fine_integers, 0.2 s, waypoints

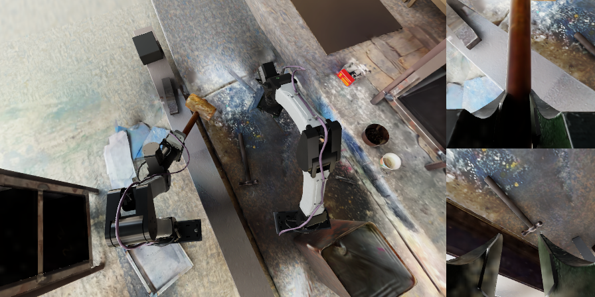R 447 -177 454, 25 -23 -94, -58 -82 5, 44. L 358 216 419, 81 -39 -43, -51 -84 -18, 24. Camera 40 44 1271, 31 -1 -95, -9 -100 -1
44718,-17741,45448,28210,-8824,4665,4380,35841,21560,41906,24210,-8234,15927,2391

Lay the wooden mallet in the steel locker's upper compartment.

46255,-19347,42395,29119,-7440,4687,4416,33771,25572,41996,25608,-6863,15685,11
